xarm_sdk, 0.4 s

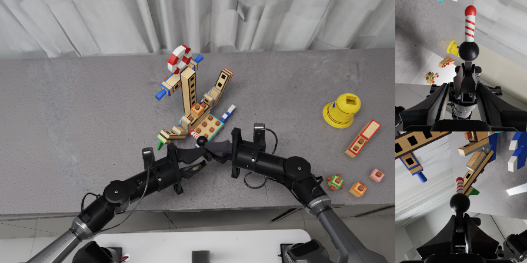R 268 -31 196, 39 88 -26, -47 -5 -88, 10. L 238 -11 203, 49 -84 -24, 49 4 87, 37. Camera -6 -8 888, 42 1 -91, -2 -100 -2
right.set_servo_cartesian([268.3, -31.3, 196.2, -106.3, 23.6, -30.5])
right.set_gripper_position(84)
left.set_servo_cartesian([237.7, -11.1, 202.8, 105.2, 25.6, 36.8])
left.set_gripper_position(316)

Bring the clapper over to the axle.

right.set_servo_cartesian([268.2, -31.2, 196.3, -106.3, 23.6, -30.5])
right.set_gripper_position(0)
left.set_servo_cartesian([238.7, -11.4, 210.3, 104.0, 25.1, 36.1])
left.set_gripper_position(280)
